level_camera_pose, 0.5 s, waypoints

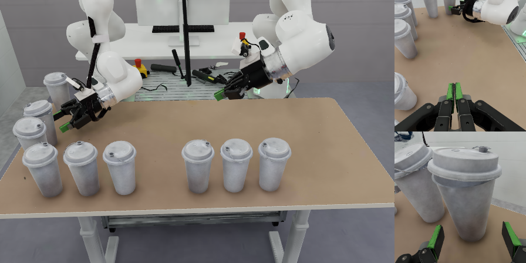R -492 666 971, -79 26 -56, -58 0 82, 81. L 64 505 885, -81 57 11, 14 0 99, 0. Camera 729, 0 58 81, 100 0 0
R377667493421526444442500582081 L516626471419557511514500599000

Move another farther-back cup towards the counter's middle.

R366667484422526444442500581077 L516626471418557511514500599000
